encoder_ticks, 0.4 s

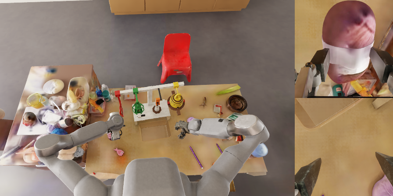R joints 41 42 -123 102 67 -20 -2, 422 -246 114, 21 17 -96, 93 -35 14, 83. L joints -19 -40 74 -109 28 -16 81, 410 266 204, 10 26 -96, -21 95 23, 53. Camera 32 10 1451, 46 -1 -89, -4 -100 -1
2511,2528,653,3212,2810,1825,2026,83,1837,1595,2892,809,2371,1867,2971,53

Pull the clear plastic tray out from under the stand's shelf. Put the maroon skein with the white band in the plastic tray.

2503,2496,664,3164,2863,1830,2007,84,1798,1514,2924,845,2290,1968,2956,43
